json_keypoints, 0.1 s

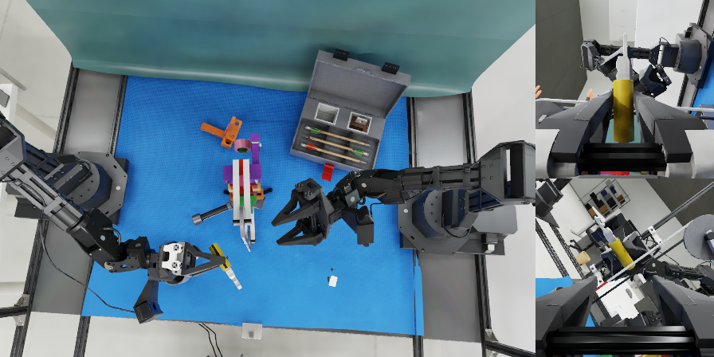R -107 -49 295, -59 79 18, 54 22 81, 51. L -172 63 295, 3 -100 5, -4 -6 -100, 17. Camera -195 -21 1047, 25 1 -97, 8 -100 1
{"right": {"points": [-36.0, -143.1, 274.1, -126.3, -56.7, 266.2, -87.8, -40.7, 324.3]}, "left": {"points": [-175.6, 183.2, 288.8, -172.5, 62.4, 276.9, -171.2, 64.5, 313.7]}}

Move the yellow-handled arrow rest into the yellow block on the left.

{"right": {"points": [-23.8, -148.1, 260.2, -108.2, -55.7, 254.8, -60.0, -36.8, 304.7]}, "left": {"points": [-175.5, 199.9, 273.7, -150.1, 82.3, 267.5, -150.1, 83.0, 287.5]}}
